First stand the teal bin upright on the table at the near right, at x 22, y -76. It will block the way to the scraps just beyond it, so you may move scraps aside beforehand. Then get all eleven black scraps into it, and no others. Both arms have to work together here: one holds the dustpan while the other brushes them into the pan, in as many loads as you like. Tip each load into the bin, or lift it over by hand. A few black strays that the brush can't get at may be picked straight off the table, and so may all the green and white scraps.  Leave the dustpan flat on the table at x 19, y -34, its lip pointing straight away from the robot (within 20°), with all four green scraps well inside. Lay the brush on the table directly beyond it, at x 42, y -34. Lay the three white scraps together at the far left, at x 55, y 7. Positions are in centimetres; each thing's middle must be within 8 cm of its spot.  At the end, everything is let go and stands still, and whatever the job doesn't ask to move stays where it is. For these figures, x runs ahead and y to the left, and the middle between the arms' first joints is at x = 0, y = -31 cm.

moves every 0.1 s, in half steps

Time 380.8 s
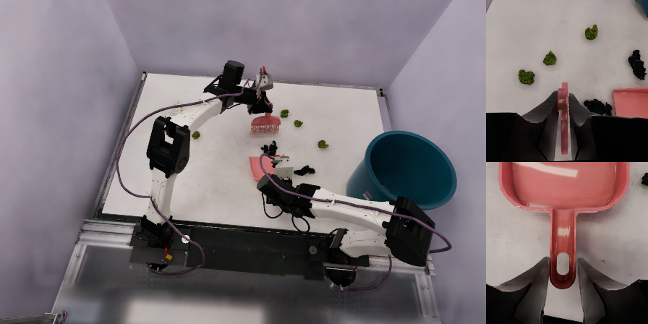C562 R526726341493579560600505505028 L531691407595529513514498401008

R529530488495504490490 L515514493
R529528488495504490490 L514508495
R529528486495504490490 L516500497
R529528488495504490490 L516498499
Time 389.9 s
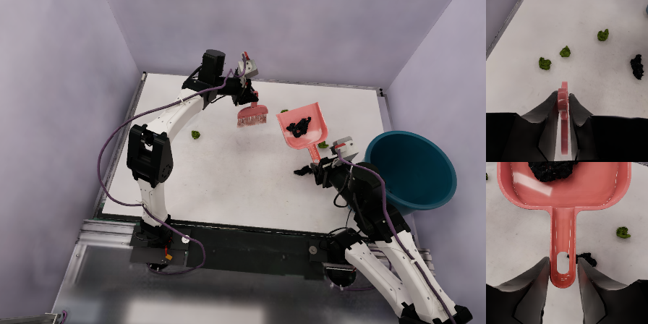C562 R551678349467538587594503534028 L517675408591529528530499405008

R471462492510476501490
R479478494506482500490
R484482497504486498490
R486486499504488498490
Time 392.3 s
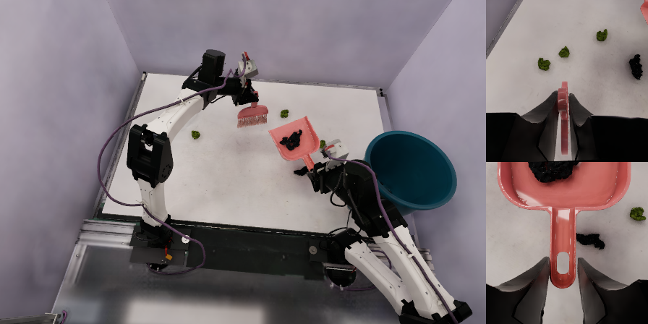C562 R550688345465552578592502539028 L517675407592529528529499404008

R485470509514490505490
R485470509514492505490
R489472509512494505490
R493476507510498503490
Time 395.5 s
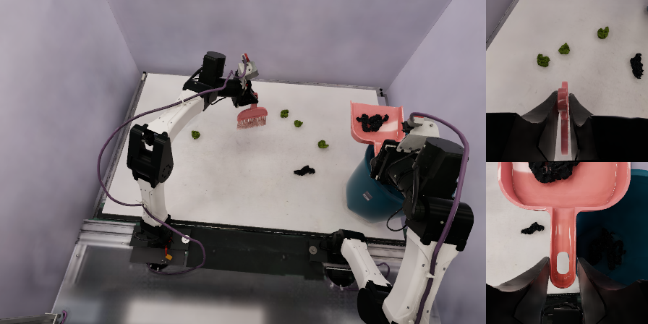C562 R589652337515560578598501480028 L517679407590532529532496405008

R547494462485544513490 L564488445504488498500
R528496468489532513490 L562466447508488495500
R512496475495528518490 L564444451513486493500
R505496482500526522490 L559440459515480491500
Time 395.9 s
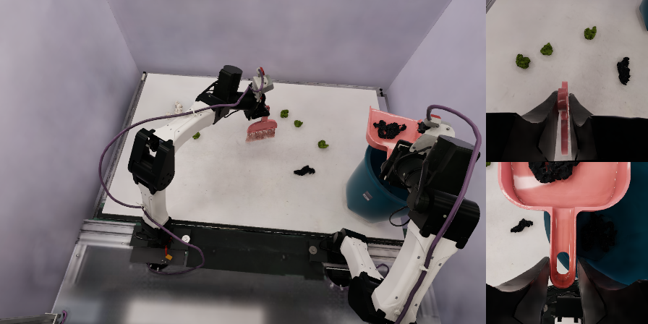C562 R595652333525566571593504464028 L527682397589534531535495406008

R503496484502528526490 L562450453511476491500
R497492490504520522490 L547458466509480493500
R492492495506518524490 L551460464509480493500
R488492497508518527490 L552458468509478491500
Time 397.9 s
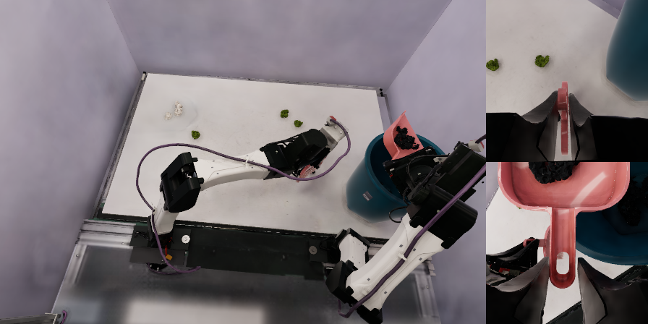C562 R596651333523568570554551433028 L571681360571534561565499424008

R488498503511520533490 L550498470504474500500
R488498505513524537490 L544508474504478496500
R489494507517528543490 L536514479504482494500
R489494509520532547490 L512528505504484494500
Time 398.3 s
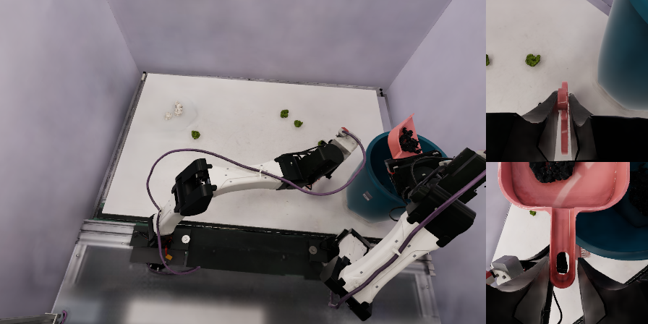C562 R597651334523567571537562430028 L578685355567534566571500429008

R491490509520534549490 L500534522504488494500
R491488513522532548490 L496536524503494492500
R495484512524534548490 L495540518504498494500
R499482512526534550490 L495516518505500492500
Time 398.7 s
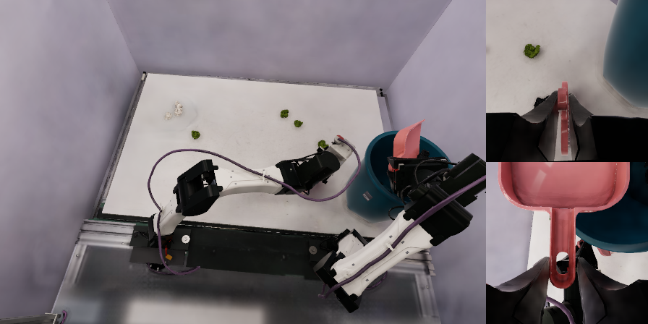C562 R598649334522565573511573432028 L577694355565534568572500430008

R501478514528532548490 L494492525505500490500
R505474516530532546490 L479492536504500496500
R503474516532528546490 L463490543
R505472516534530545490 L450492552
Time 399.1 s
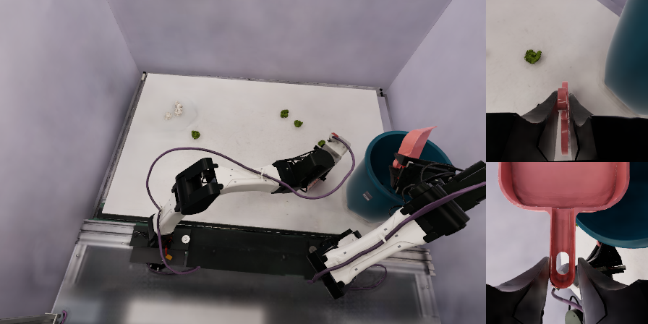C562 R602647335524560576484580442028 L576694359567530568572497430008

R507470515534530545490 L440492557
R507470513534528543490 L439490559504500504500
R509468513534528543490 L438490557504502504500
R517468509536530543490 L440490555506502506500
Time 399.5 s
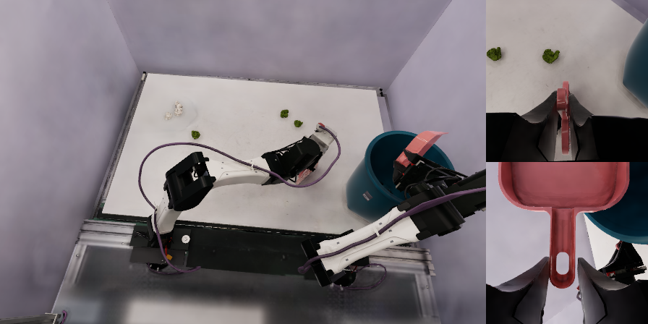C562 R605644336526554580461582457028 L568694367566530568573496431008

R517466509538528543490 L440490553506502506500
R520466504540528543490 L440490553506502506500
R520464504541526541490 L440488553504504506500
R518464505539524539490 L440488555504504504500
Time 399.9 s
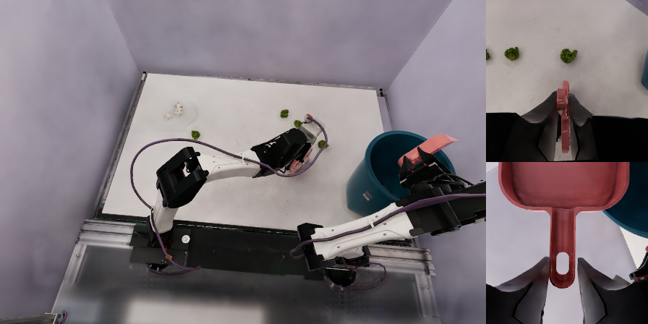C562 R611641335532547582444579476028 L561694374566530569573496431008

R514464505539520537490 L440488555504502504500
R508468505533514531490 L440488551504502504500
R506474506526512526490 L442488549506504504500
R500482506520506518490 L444488549506504504500
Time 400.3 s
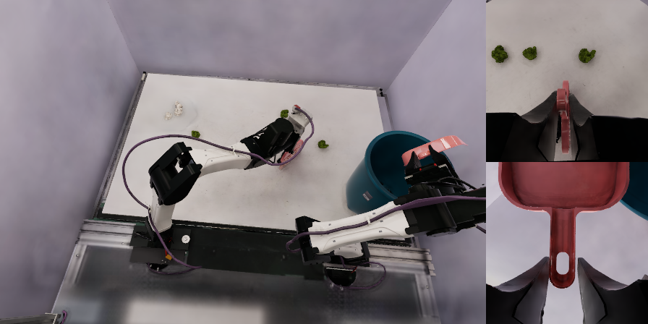C562 R615637335536539585432573495028 L552694383566530569573496432008

R496486506513502513490 L444488551506504504500
R494490504509500509490 L444488551506504504500
R494492504507498507490 L444486549506504504500
R492494505507498507490 L449486540504504506500
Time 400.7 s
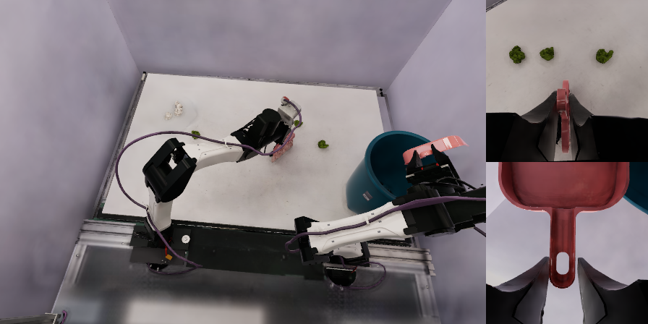C562 R615636335536538585430571498028 L544694391566530569573496432008

R492494505506496506490 L455486534504502506500
R492494505506496506490 L469472519502504506500
R492494505504496506490 L480460506502504506500
R492496505504496506490 L491434493502502506500
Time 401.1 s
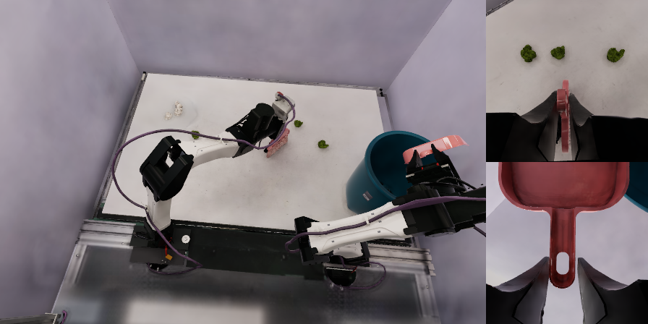C562 R615636335536537585430571498028 L541694394565532569573497432008

R492496503504496506490 L499410488
R492496503504498506490 L498388494
R492496503504496506490 L492372503508506497500
R492496505504496506490 L476386520508512497500
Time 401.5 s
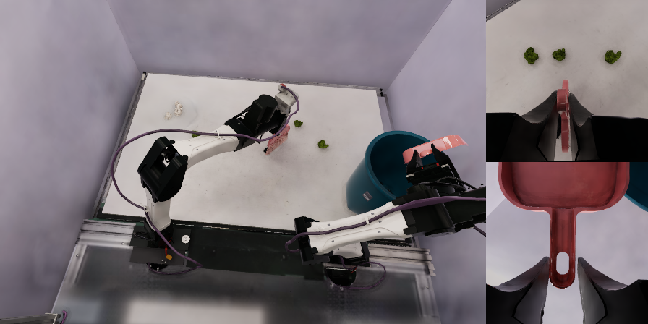C562 R615636335536537586430571499028 L541686394565534568573498431008

R492496505504496506490 L463408535508520497500
R492498505504496506490 L444436553506526500500
R492498503504498506490 L435454565506530500500
R494498502504498506490 L454460548508530497500
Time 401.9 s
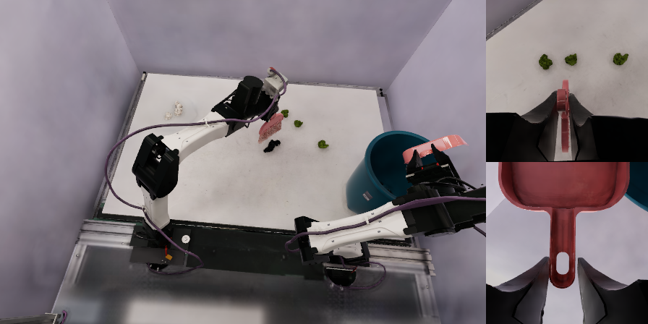C562 R615636335536537586430571499028 L531679404570533563568497427008

R492498503504498506490 L465462543508534497500
R492498505504496506490 L475472536508538497500
R492498505504496506490 L475478538506536500500
R492498505504496506490 L482488526504528500500
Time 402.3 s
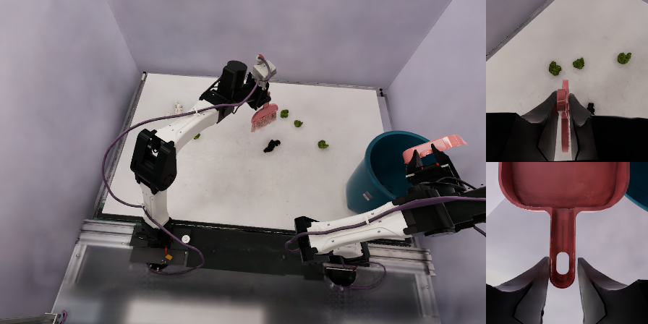C562 R615636335536537586430571499028 L526676411577531555559497419008

R492498503504498506490 L482490524504524502500
R492498503504498506490 L489490515504524500500
R494498502502498506490 L491484519506524500500
R494498502502498506490 L486486521506520500500
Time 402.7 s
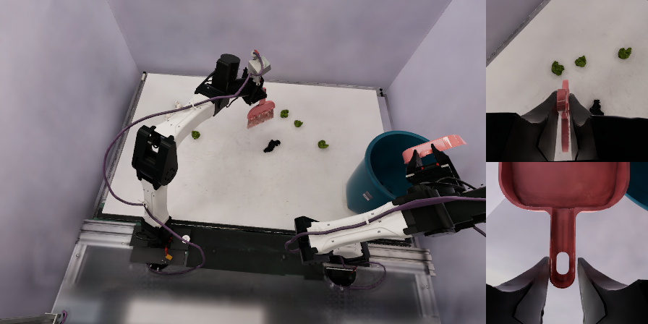C562 R615636335536537586429571499028 L523675414581530549553497415008

R494498502502498504490 L485488519504516500500
R494498502 L489488515504514500500
R494498502 L497490508504512500500
R494498502 L495490508504512500500
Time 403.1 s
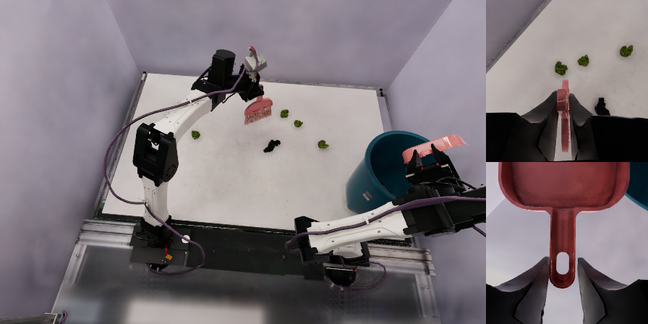C562 R615636335536537586429571499028 L521675416583530546549497413008

R494498502 L493490511504512500500
R494498502 L489490515504514500500
R496498502 L491490515504510500500
R496498500 L495492508502510502500
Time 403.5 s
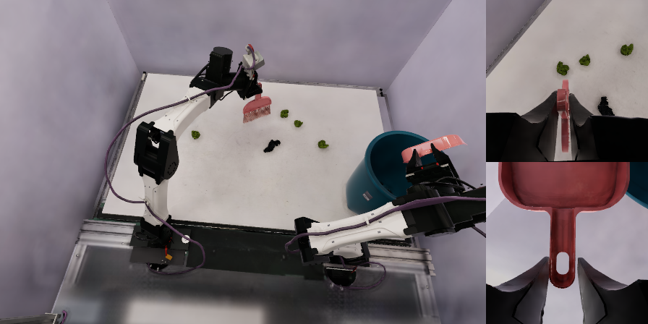C562 R615636335535537586429570499028 L520675418584530544547498412008

L498492502502508502500
L502490500502508500500
L502492502504506500500
L500492502504506500500
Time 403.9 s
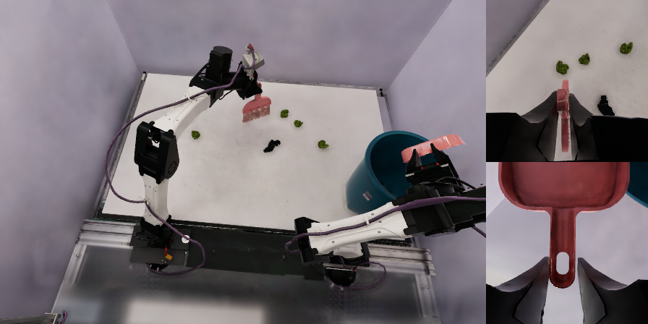C562 R614636336535537586429570499028 L520675418585530544546498411008

L500492502504506500500
L500492502504506500500
L500492502502506500500
L500492502502506500500
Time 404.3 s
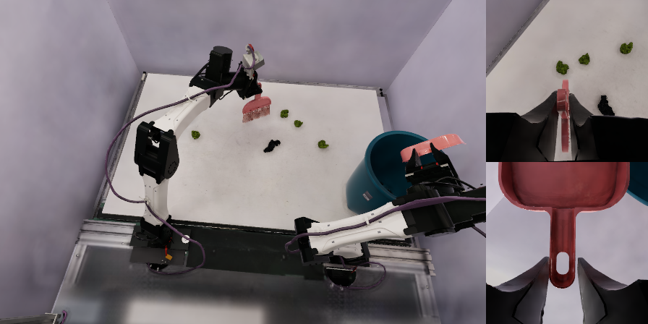C562 R614636336534537587428570499028 L520675418585530543546498411008

L500492502502506500500
L500490504504506500500
L500490504504506500500
L500492504
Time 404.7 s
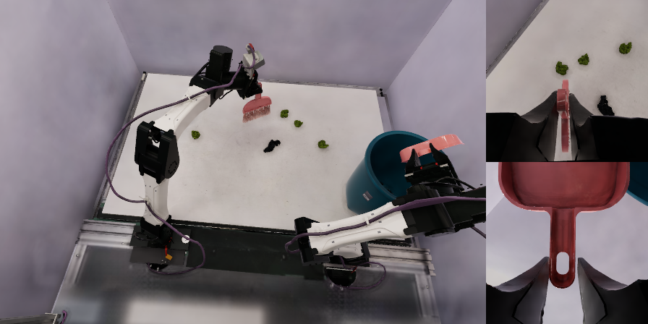C562 R614636336534537587428569499028 L520674418585530543545498411008

L498496502
L498496504
L498496504
L498496504
L498496504
R498500500498498496490 L506498500502506500500
R496502502496496494490 L514500497502510500500
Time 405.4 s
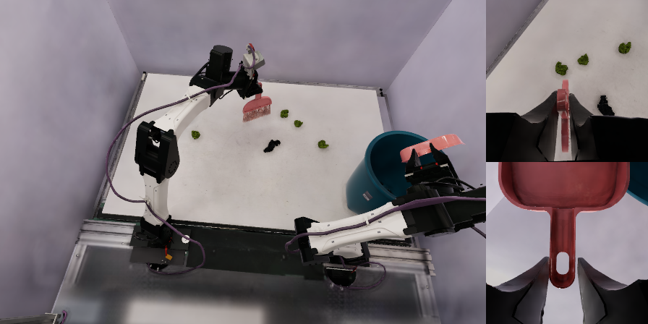C562 R614636336534537587428570499028 L520674417586530542544498410008

R488508503489488487490 L535508487504522502500
R482512503482482481490 L556516477504532504500
R476518504474476474490 L574528466504542506500
R470526504470472470490 L583540455504546506500
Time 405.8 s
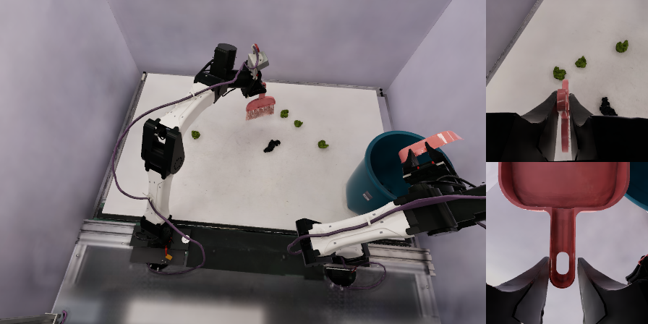C562 R611636337530539587435575488028 L525676418589530533535501406008

R470532502465472467490 L574552448502542504500
R472536498463472465490 L558560449502536502500
R476534496463474461490 L531556461500524498500
R481534493465474459490 L514554471500514498500
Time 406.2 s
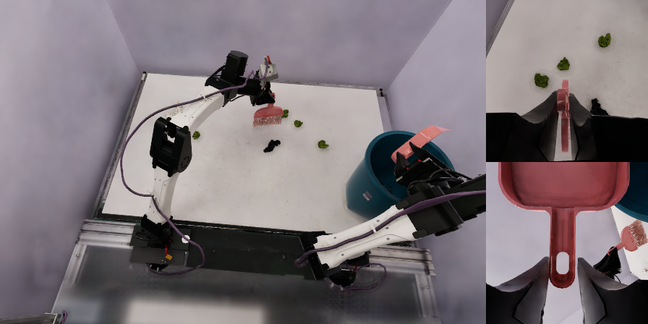C562 R604638338522547585452581468028 L533685412593532520521501402008

R487536491465474459490 L508550475498508498500
R491536489467474459490 L508532475
R493534487466472457490 L510510477504504496500
R491534487468472456490 L512498477504504496500
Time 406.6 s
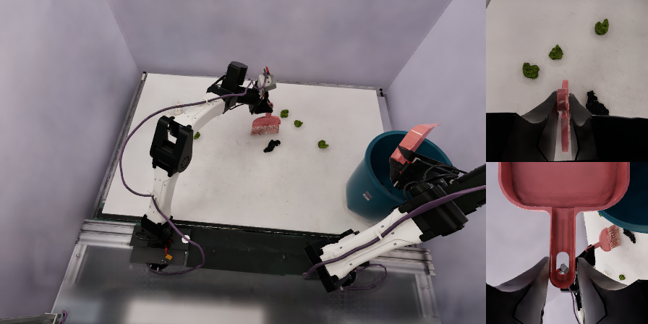C562 R600642337519554582473583451028 L532694410592534518520498402008

R491532487468470454490 L512486479504504496500
R491530487468470454490 L510486477
R497526484470470454490 L508486475
R503526486472472454490 L508486475
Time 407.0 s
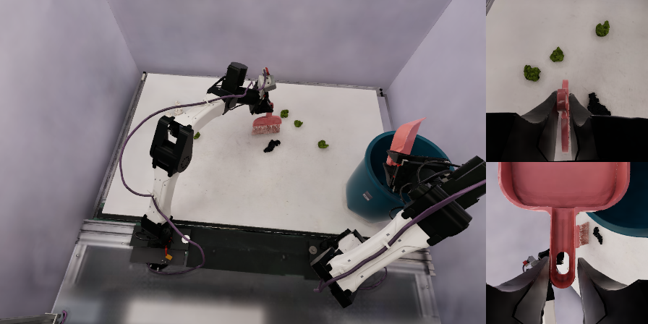C562 R595645336516560578499579439028 L532694411593532518520499402008

R509524485474474452490 L508486475
R509524485474470452490 L508486475
R509518485476470450490 L508486475
R515516485478472450490 L508486477
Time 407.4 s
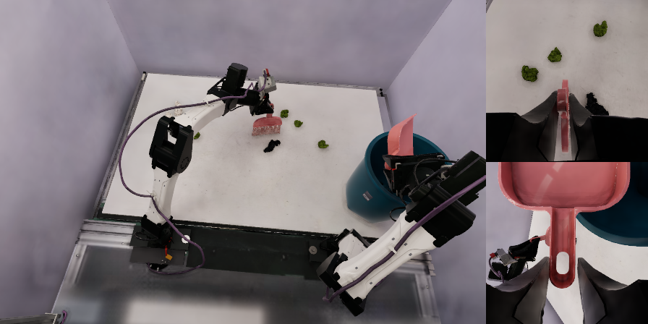C562 R594648335516565575524571434028 L533694409593532517519499402008

R511516487478470450490 L507486485
R513516485478470450490 L502486494
R515512487478470450490 L494488502
R519510488480470449490 L492488505
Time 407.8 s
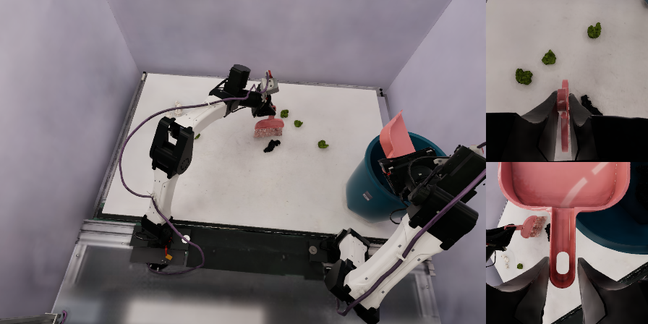C562 R592650333517567572550557435028 L535694407593532516517498402008

R521508490482472447490 L492488505
R523506492482472447490 L492488505
R526500494486472447490 L492488505
R530494498488472445490 L492488505
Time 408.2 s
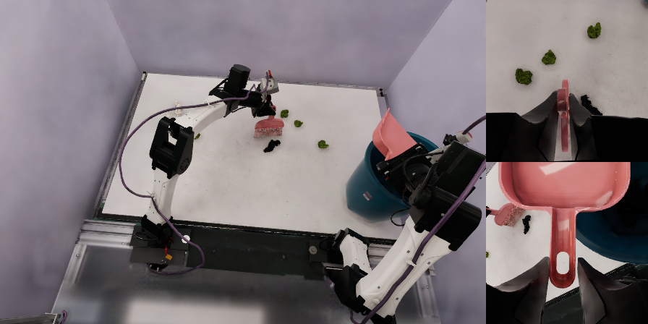C562 R591651332518569570569542441028 L535694407593532516517498402008

R532494499488472445490 L492490505
R528494502488470445490 L494492506
R526492504490470447490 L494498506
R524490504492470448490 L496502504
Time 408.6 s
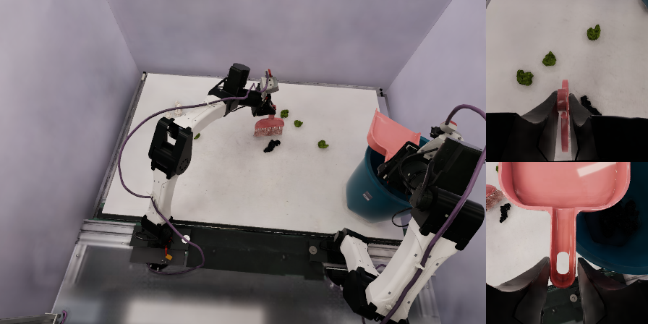C562 R592651331519569569587520455028 L534692406593532516517499402008

R509492509496466454490 L496502504
R495494514499464460490 L498502504
R472498522502458470490 L496502504
R458504527502456478490 L496502506
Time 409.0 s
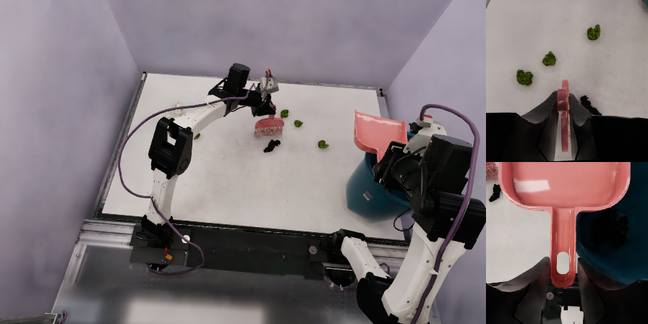C562 R587652331514569571596507474028 L534692406593532516517499402008

R450510530503456486490 L496502506
R445516535503458490490 L496502504
R441518537503458492490 L498502504
R435516539506456494490 L498502504
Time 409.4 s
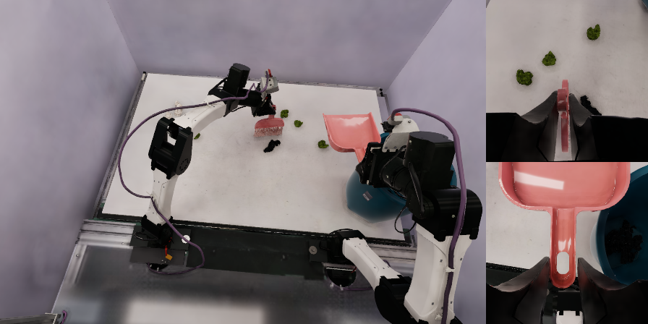C562 R574654333494569572600503505028 L534692406593532516517499402008

R433526541506458494490 L498502506
R427536542506458494490 L496502506
R443534537506468496490 L496502506
R444538533508474497490 L496502506
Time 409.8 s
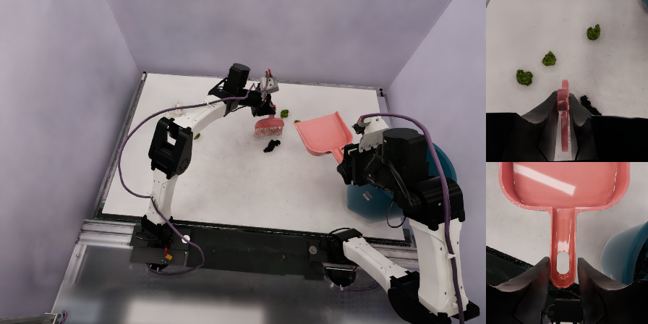C562 R563659335479570568596502527028 L534692406593532516517499402008

R444542531510478499490 L498502504
R436554529510474499490 L498502504
R432560528510474501490 L498502504
R436558531512480503490 L498502504
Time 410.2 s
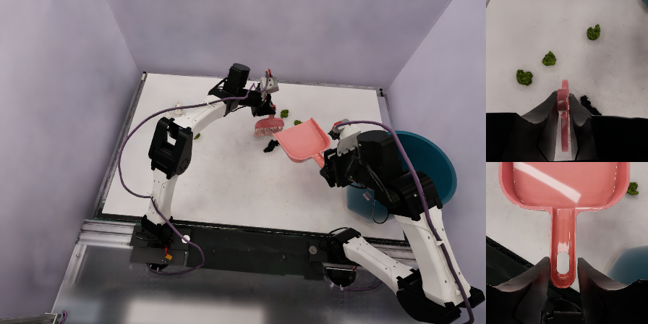C562 R553670336470573562591502542028 L534692406593532516517499402008

R436558529514480503490 L498502504
R450536526516486505490 L498502504
R458542525514492505490 L500502504
R462550527514498505490
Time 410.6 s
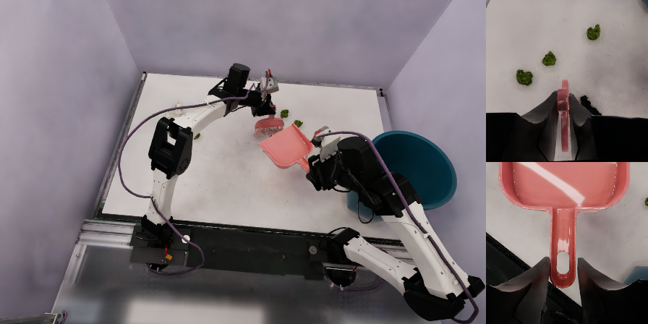C562 R545679337463571559585502552028 L534692406593532516517499402008

R460570523512498505490
R466582521510506505490
R476582522511516507490
R482578524513522507490
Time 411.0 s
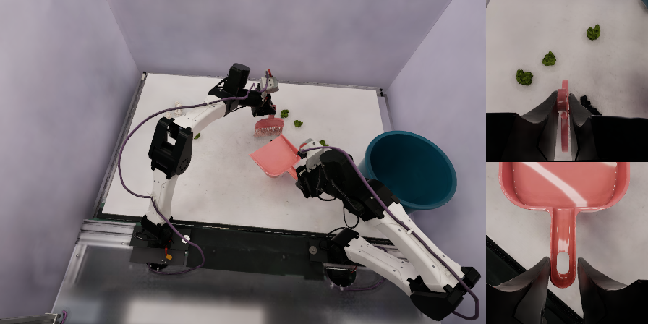C562 R540694336461572557583501555028 L534692406593532516517499402008

R488550525513522509490
R492550527513524509490
R492556527513528509490
R492578521511528507490
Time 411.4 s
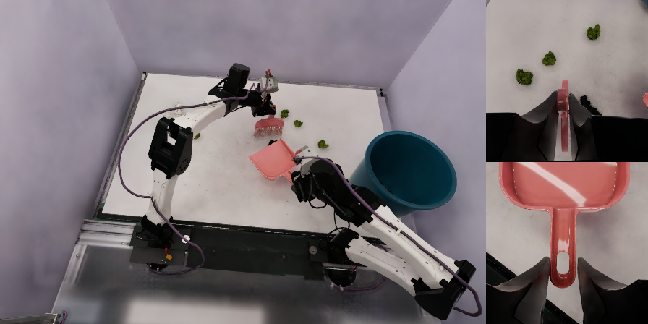C562 R539704337464571560586501551028 L534692406593532516517499402008

R495562516509524507490
R494558523509532507490
R488556529509538507490
R480550530502546504490
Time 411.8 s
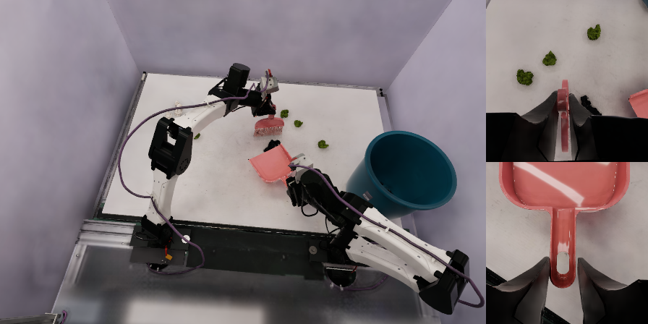C562 R537713337469571563590501544028 L534692407593532516518499402008

R482540530496552502490
R485520533494558500490
R483494535498560504490 L500506500
R483484537503554508490 L500506500
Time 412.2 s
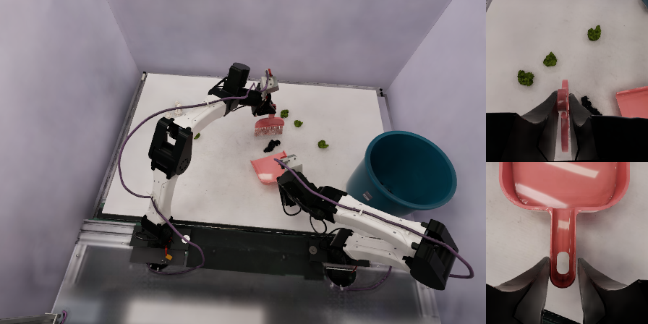C562 R534721340484578560597500526028 L534692407593532516518499402008

R491500533500546504490 L500506500
R506526522498536500490 L500504500
R513532515500526496490 L500506500
R513524515504520498490 L500506500
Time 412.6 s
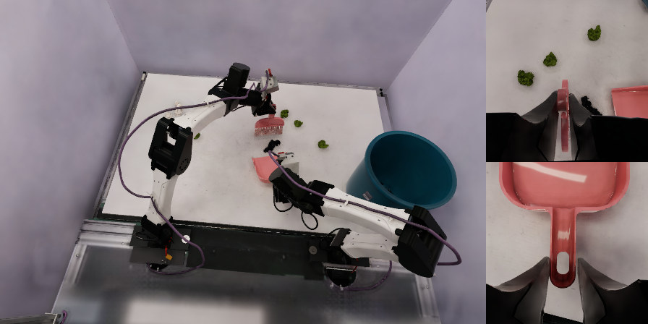C562 R532725341491582557599501514028 L534692407593532516518499402008

R511514515508516499490 L500506500
R511516515508514499490 L500506500
R513520513508512499490 L500506500
R517524513506512498490 L500506500
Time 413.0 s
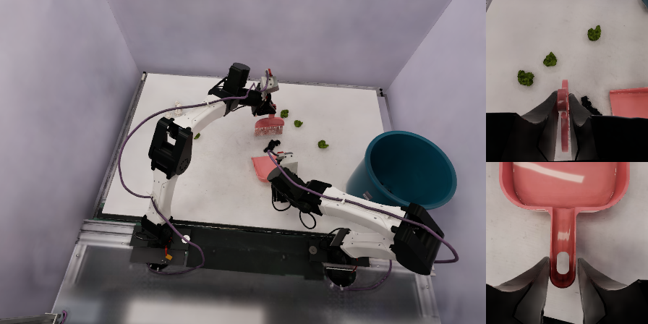C562 R531726342490581557599503513028 L534692407593532516518499402008

R519528509506512496490 L500504500
R519528509504510496490 L500504500
R519526507504510496490 L500504500
R518520505506510496490 L500504500
